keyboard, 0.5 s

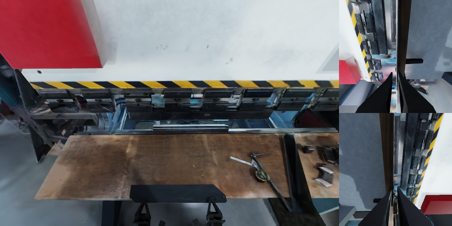R 203 828 229, 0 0 100, 0 -100 0, 14. L -124 826 222, 0 0 100, 0 100 0, 13. Base. Camera 831, 0 70 72, 100 0 0

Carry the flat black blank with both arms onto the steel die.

R> a1 r7 s2 x14 L> r4 s1 x13
